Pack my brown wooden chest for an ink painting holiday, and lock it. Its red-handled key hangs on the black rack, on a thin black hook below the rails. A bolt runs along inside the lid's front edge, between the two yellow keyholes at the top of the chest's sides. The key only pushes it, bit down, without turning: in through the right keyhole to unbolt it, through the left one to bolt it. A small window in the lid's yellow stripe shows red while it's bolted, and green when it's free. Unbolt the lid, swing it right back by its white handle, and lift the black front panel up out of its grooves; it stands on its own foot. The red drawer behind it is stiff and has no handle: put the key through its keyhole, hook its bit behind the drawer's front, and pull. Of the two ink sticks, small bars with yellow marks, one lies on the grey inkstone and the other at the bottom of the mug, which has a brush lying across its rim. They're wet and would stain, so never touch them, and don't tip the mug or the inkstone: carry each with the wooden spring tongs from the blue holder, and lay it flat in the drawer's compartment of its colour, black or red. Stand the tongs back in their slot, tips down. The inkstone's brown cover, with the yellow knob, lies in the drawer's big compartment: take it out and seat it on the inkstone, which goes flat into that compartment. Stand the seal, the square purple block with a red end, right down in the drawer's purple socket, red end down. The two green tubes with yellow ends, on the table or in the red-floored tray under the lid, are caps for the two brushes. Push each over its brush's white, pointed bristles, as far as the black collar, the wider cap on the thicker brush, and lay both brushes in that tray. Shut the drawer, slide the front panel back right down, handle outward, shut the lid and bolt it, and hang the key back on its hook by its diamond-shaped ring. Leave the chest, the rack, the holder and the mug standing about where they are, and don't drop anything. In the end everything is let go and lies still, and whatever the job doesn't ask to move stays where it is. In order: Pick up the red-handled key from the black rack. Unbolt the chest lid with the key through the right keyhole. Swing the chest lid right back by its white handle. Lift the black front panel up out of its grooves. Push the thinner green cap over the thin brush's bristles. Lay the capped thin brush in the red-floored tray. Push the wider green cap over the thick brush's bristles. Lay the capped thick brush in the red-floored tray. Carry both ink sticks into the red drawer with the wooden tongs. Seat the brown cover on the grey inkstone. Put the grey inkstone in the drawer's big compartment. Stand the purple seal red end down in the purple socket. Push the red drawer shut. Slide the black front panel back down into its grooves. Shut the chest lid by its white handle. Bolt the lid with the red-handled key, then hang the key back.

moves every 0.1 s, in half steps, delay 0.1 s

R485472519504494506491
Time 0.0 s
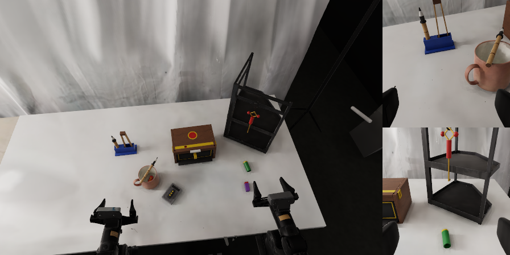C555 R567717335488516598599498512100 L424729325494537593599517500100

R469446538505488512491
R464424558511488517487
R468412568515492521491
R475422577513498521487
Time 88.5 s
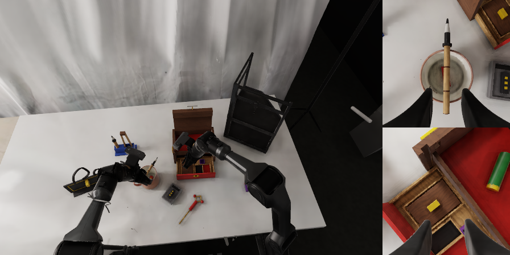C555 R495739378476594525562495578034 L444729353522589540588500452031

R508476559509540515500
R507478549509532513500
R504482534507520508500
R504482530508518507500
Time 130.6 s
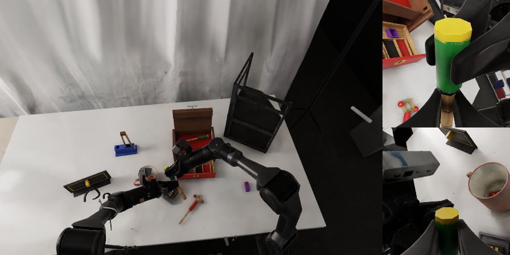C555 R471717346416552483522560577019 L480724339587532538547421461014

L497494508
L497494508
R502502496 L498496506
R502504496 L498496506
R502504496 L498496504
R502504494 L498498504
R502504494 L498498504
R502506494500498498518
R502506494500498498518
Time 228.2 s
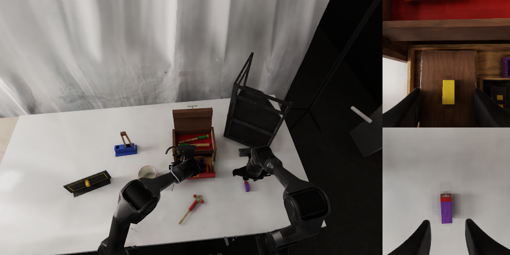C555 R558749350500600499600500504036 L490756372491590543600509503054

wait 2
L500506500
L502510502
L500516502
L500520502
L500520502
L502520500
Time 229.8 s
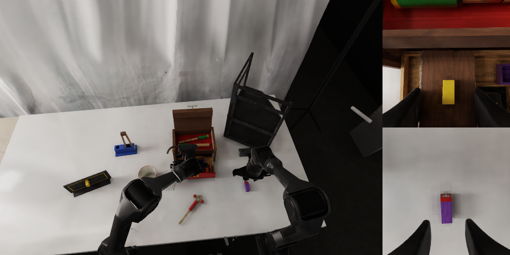C555 R558749350500600499600500504036 L491758373493589545600507503054

L496516500507498488490
L496516498507498488490
L494518498505498492490
L494520496
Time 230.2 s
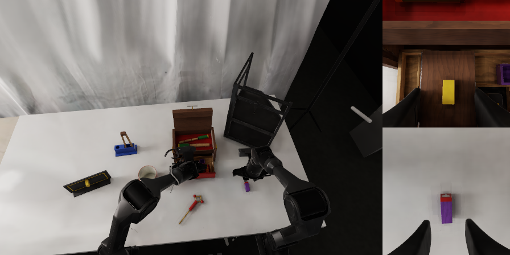C555 R558749350500600499600500504036 L491759374497587549600502503054

L494516496
L494516496
L494516494
L494516494
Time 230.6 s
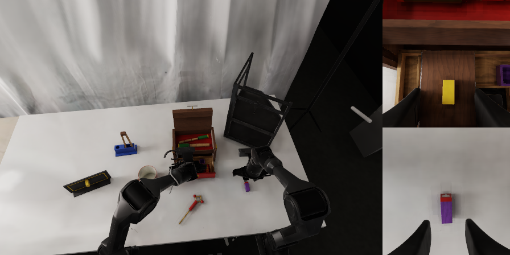C555 R558749350500600499600500504036 L491759374498586550600501503054

L494516494
L494516494
L494516496
L494514496
L496514496
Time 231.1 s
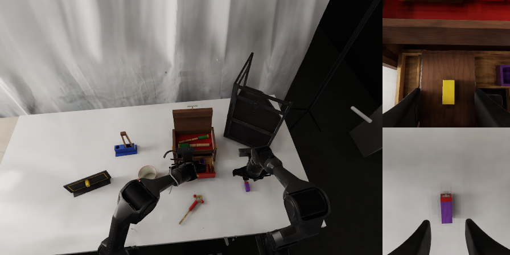C555 R558749350500600499600500504036 L491759374498586550600500504054

L496512496
L496512496
L494504496496500504490
L494498496494500506490
L492494493489500509490
L493490490487500513490
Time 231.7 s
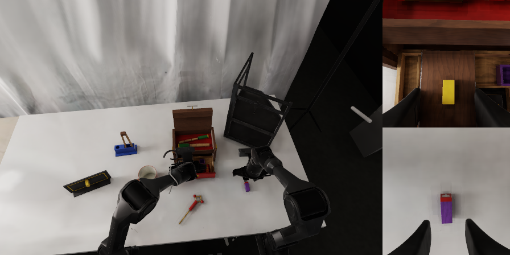C555 R558749350500600499600500504036 L491759373498587549600501503054

L493492490487500515490
L493494490487500515490
L498498494493500510490
L500504496496498506490
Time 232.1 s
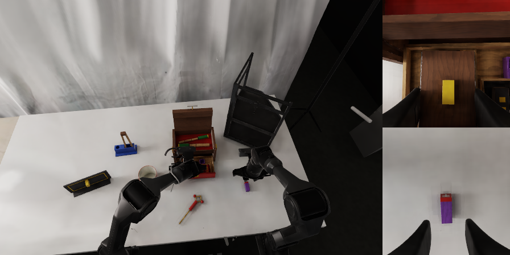C555 R558749350500600499600500504036 L489759372492590543600508502054

hold
hold
hold
hold
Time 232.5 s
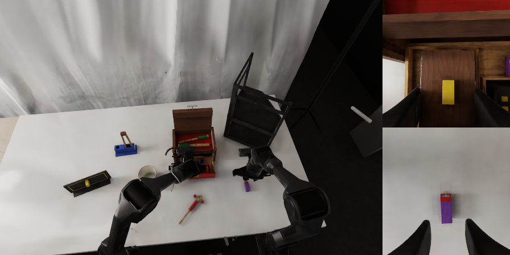C555 R558749350500600499600500504036 L489759372491590543600509502054

hold
hold
hold
hold
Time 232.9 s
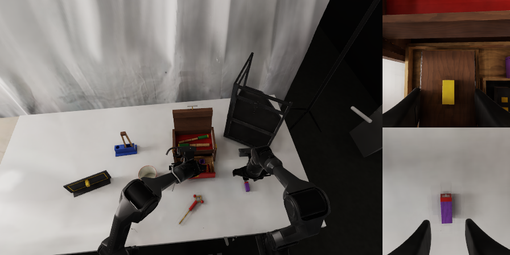C555 R558749350500600499600500504036 L490759372490590543600510503054

hold
L502500504
L503500508
L507500510
L507500510
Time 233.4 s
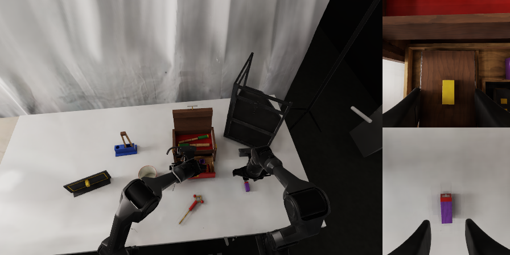C555 R558749350500600499600500504036 L490759372490590542599510504054

L503502508502500496490
L502504506507500492490
L500506504509500491490
L498506502509502491490
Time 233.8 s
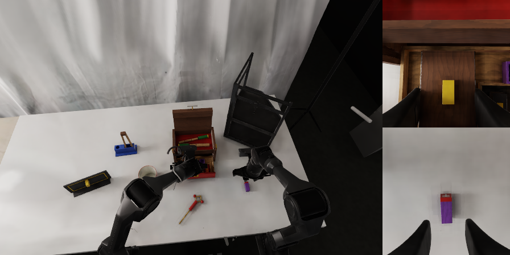C555 R558749350500600499600500504036 L491760373491589544600507505054

L498506500509502489490
L498506500509502489490
L498508498507502490490
L496508498504502494490
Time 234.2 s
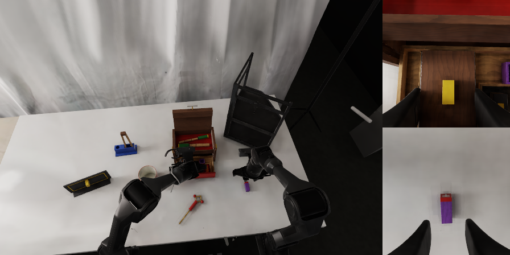C555 R558749350500600499600500504036 L490760373496588548600502505054

L496508498
L496506498
L496506498
L496504498
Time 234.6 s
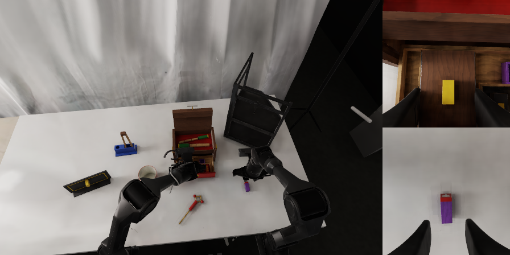C555 R558749350500600499600500504036 L490761373497587549600501505054

L496504498
L496504498
L496506498
L496504498
L498504498
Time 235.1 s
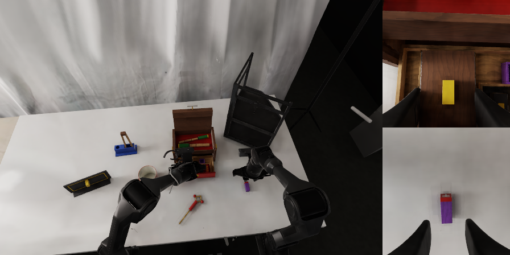C555 R558749350500600499600500504036 L490761373497587549600500505054

L498504498
L496504498500502502514
L498504498500502502509
L498504498500502502507
